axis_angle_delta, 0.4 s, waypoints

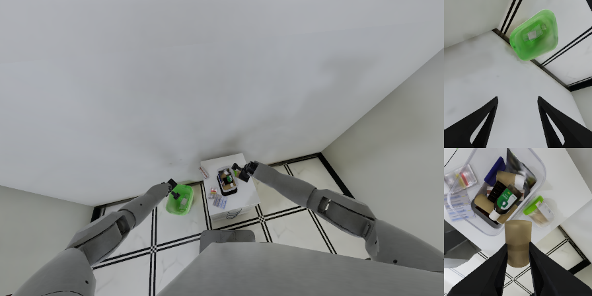R 508 -93 142, 12 17 -98, 87 -50 2, 33. L 467 458 27, 33 16 -93, -75 65 -16, 71. Base. Camera 160 58 1074, 54 -1 -84, 0 -100 0

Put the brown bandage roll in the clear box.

right position: 0.4 7.1 0.1; rotation: 0.08 0.06 -1.00 26.6; gripper: 2.8
left position: 1.2 -11.7 8.2; rotation: 0.10 0.19 -0.98 23.4; gripper: 7.2
base: 0.0 0.0 0.0
